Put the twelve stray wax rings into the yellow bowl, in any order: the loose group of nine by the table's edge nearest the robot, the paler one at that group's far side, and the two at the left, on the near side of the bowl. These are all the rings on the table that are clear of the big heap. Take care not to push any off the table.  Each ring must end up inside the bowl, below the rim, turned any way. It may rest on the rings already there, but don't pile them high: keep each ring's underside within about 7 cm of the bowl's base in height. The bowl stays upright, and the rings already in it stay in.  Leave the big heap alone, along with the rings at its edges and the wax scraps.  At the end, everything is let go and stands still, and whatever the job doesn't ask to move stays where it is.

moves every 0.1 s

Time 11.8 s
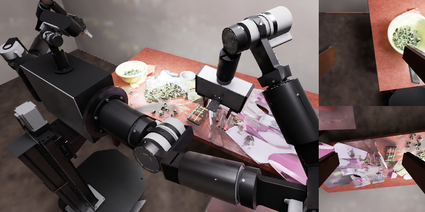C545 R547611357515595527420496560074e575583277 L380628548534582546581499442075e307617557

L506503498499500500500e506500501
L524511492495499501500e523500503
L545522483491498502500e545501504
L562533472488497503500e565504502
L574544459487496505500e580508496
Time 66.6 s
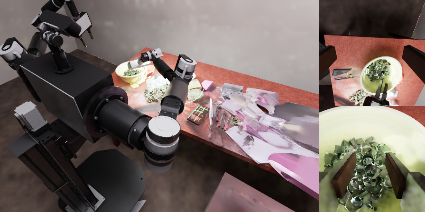C545 R454689546470569566591500542032e525632427 L379641548509598519539479590074e304610556

R517456475487494491494
R519456472487493491500
R523461467487493491500
R525465465487493490500
R525468464487493490500
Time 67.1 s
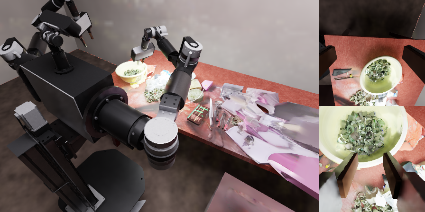C545 R466669527477589540584497555029e528613427 L379641548509598519539479590074e304610556

R514481480493497495500
R502494498
hold
hold
R503502498500499499500e503499499
R510508491500497497500e512496496
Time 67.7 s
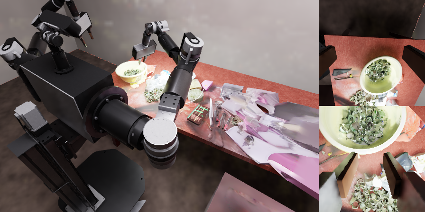C545 R469666523480591536582496557029e530608425 L379641548509598519539479590074e304610556

R519517480499495494500e522493491
R528527468497494491500e530489487
R537537455495493490500e535486483
R545545442492494490500e539484478
R551552428488495490500e539483475
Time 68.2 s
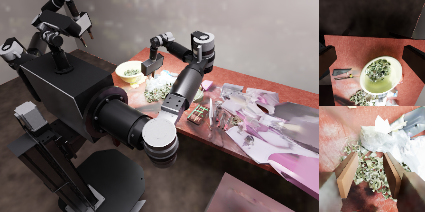C545 R487686499491597525573489568029e547601417 L379641548509598519539479590074e304610556

R554552419486496492500e537483473
R551547417486498494500e533484474
R545538422486500495500e527486476
R535527437488501497500e519490481
R519514463494501499500e511494488
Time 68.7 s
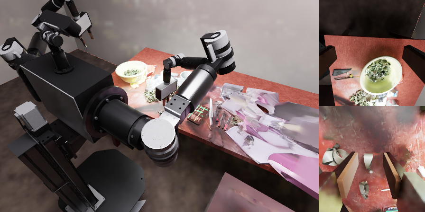C545 R509706460499600501571500570029e561594405 L379641548509598519539479590074e304610556

R507504487e504497496
R502500498
hold
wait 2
R500505500
R500510500
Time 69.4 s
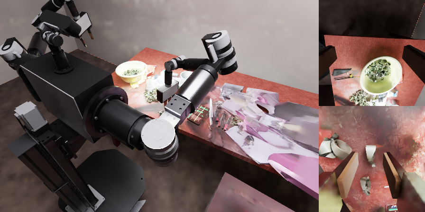C545 R511708458500600501571500570029e563594404 L379641548509598519539479590074e304610556

R500512499499499500500
R500512499
R499511500
R500512500
R500509499
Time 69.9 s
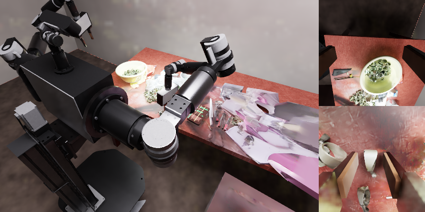C545 R511714458500600500571500571029e562598406 L379641548509598519539479590074e304610556

R500506499
R500503500500500499472
R500501500500500499472
R500500500500500500493
R500500500500500500494
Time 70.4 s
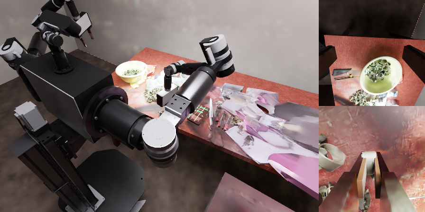C545 R511715458500600500571500571007e562598406 L379641548509598519539479590074e304610556

R500500500500500500494
R500484500
R500468500
R494456509507503505494
R488450517513506509494
R485452522514507509494
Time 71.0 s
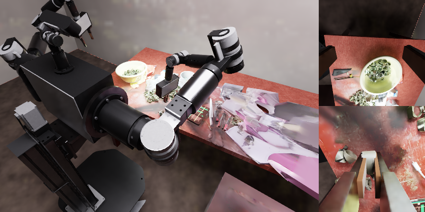C545 R507695463492599512575498566007e566588399 L379641548509598519539479590074e304610556

R481455527514506509494
R478459530514506510494
R476461533515507510494
R475465534514506509494
R473467536514506510494
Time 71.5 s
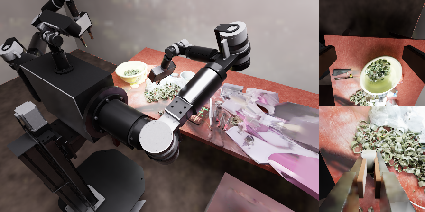C545 R493674481477588541583496556007e567582394 L379641548509598519539479590074e304610556

R486483519508503505494
R498497502
hold
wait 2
R497501507501500501495e498503504
R489503524503500501495e492512515
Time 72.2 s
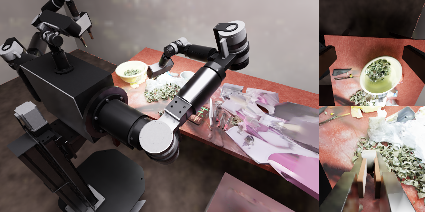C545 R490671487475585546584495554007e565584396 L379641548509598519539479590074e304610556

R479506544506500502495e484524529
R467509561509501504495e476535538
R458513570510502505495e468544544
R450517572510502506495e459552545
R447520568509503507495e454556541
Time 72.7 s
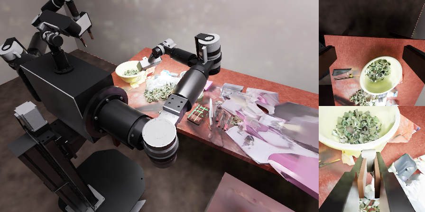C545 R470677523470573562586493550006e549604416 L379641548509598519539479590074e304610556

R444523563508504508495e448557536
R446526552506504508495e446554528
R451527539505505507495e449548520
R460525527503505506495e456538513
R468520518501503504495e464528508
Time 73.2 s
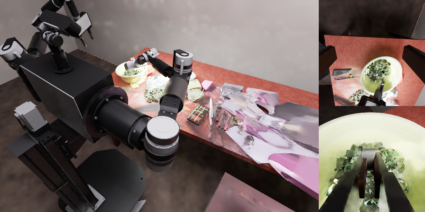C545 R446689546468562571591499542006e524628428 L379641548509598519539479590074e304610556

R482513509e479516504
R493505502e493506501
hold
hold
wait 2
R499505502
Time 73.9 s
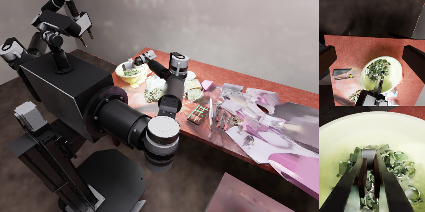C545 R443692548468562572591499541006e519633429 L379641548509598519539479590074e304610556

R498509504500501501495
R497509504
R498509504
R498509503e495515499
R498508503e495516498
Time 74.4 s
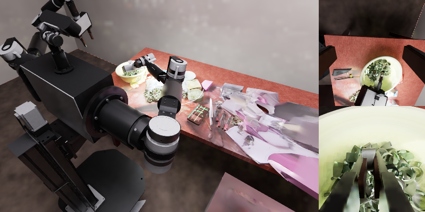C545 R442697550468562572591500541006e516637429 L379641548509598519539479590074e304610556

R498504502500500501515
R499501500500500501515
R500500500500500500506
hold
hold
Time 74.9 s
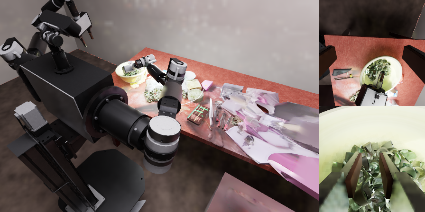C545 R441697550467561572591501541020e516638429 L379641548509598519539479590074e304610556

hold
R503484493
R507468486
R515459480494505500517
R520455476488511500517
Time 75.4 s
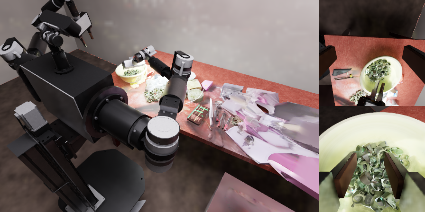C545 R446684542472567569594504535034e524628428 L379641548509598519539479590074e304610556

R522456474488512500500
R525461470487511500500
R527465467487511500500
R528467464487512500500
R516482481493507499500e507487496
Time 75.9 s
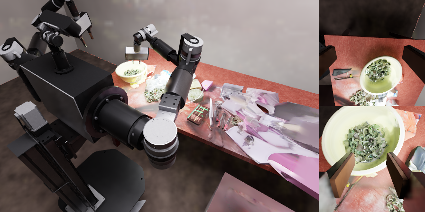C545 R459666525485582555599509512037e530609426 L379641548509598519539479590074e304610556

R503494498e501502500
hold
hold
hold
R508506494499501500500e508499497
R531520476494504500500e527494489
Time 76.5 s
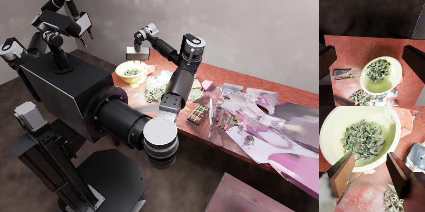C545 R463668522487584553599510510037e535608423 L379641548509598519539479590074e304610556

R560539451488509499500e547486478
R585555424482515498500e562480465
R597563397476519499500e567478454
R597561377473523500500e565477447
R585550372474524500500e556479445
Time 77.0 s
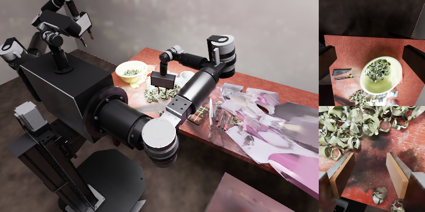C545 R507698470499599517596506473037e564598404 L379641548509598519539479590074e304610556

R562534389478520500500e541484453
R535518429487513500500e524491470
R512506473495505500500e509496488
R502500497
hold
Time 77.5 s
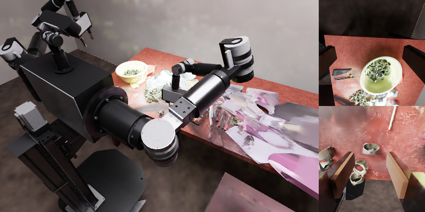C545 R520705445500600500591500458037e574595392 L379641548509598519539479590074e304610556

hold
hold
R500504500
R500509500
R500511499
R500511499
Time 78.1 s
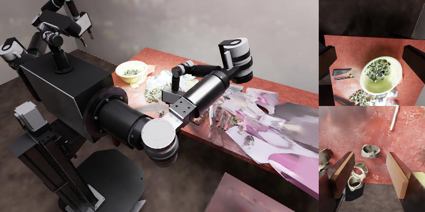C545 R520709445500600500591500458037e574596393 L379641548509598519539479590074e304610556

R500510500
R500510500
R500510500501501500500
R500511500
R500508499
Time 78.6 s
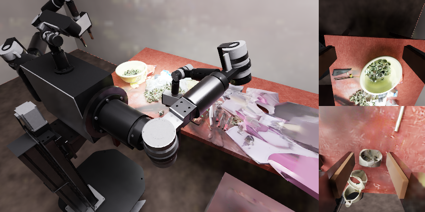C545 R520714445500600501590500457037e575599394 L379641548509598519539479590074e304610556

R500506500
R500503500500500500464
R500501500500500500464
R500501500500500500477
R500500500500500500477
R500500500500500500477
R500484500
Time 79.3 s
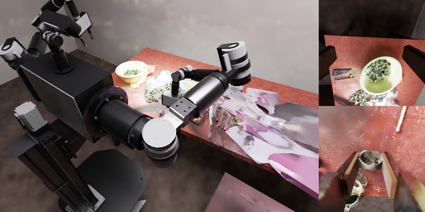C545 R520714445500600501590500457024e574599394 L379641548509598519539479590074e304610556

R500468500
R495457509505494499490
R490450517510487498490
R486452523511486497490
R482455528512486497490
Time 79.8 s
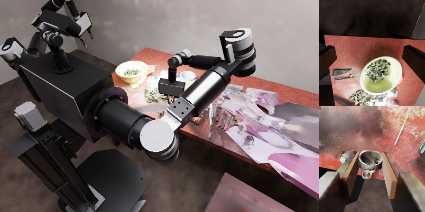C545 R515690453502599514597502474024e572585391 L379641548509598519539479590074e304610556

R479459532512485497490
R477461534511485497490
R475465535511486498490
R474467538512486498490
R485481522506492498490
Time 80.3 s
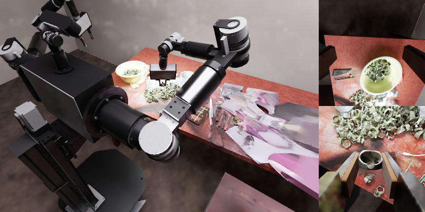C545 R503672471500594535600500500024e565578393 L379641548509598519539479590074e304610556

R496495504
hold
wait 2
R498501505501499500490e500502502
R492502519503497500490e495507510
R483504536504494500490e488513521
